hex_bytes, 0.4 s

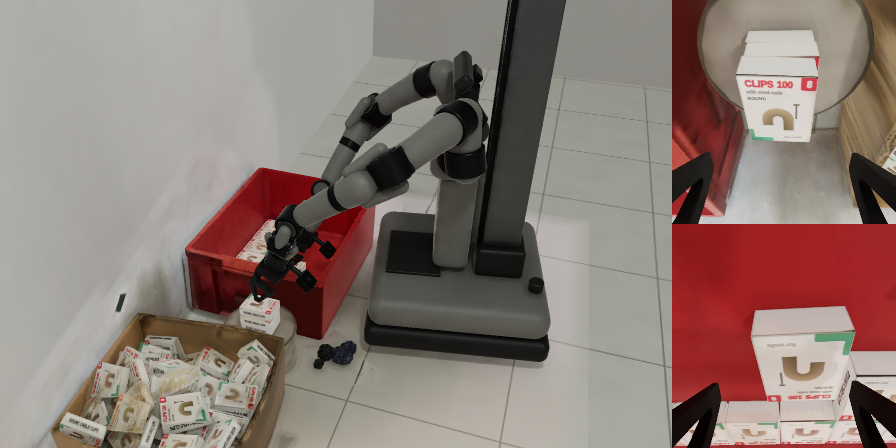R -127 1293 1709, -28 95 13, -38 1 -93, 83. L -178 1105 1331, -33 94 13, -35 1 -94, 85. Camera 1354, 0 56 83, 100 0 0

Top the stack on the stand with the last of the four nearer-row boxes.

86281994D80D7FC7D71217B37DA74C7FE7EB8CF0BF
